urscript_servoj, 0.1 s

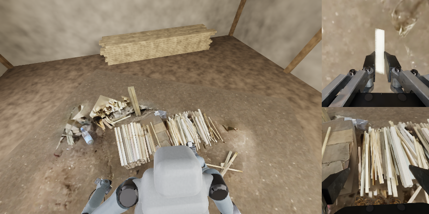R joints -90 66 22 116 22 -27 10, 424 -209 245, 81 12 -57, 14 -99 -1, 101. L joints 122 -36 -42 -95 -110 11 -35, 117 578 90, 14 23 -96, 85 -53 -1, 15. Camera -67 44 1472, 63 -2 -78, -7 -100 -3
servoj([-1.5794, 1.1566, 0.3798, 2.0200, 0.3827, -0.4629, 0.1674]) # right
rq_move(0) # right
servoj([2.1224, -0.6227, -0.7372, -1.6636, -1.9264, 0.1888, -0.6052]) # left
rq_move(218) # left

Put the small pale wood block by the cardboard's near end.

servoj([2.1163, -0.6557, -0.6998, -1.7471, -1.8776, 0.1616, -0.6565]) # left
rq_move(255) # left
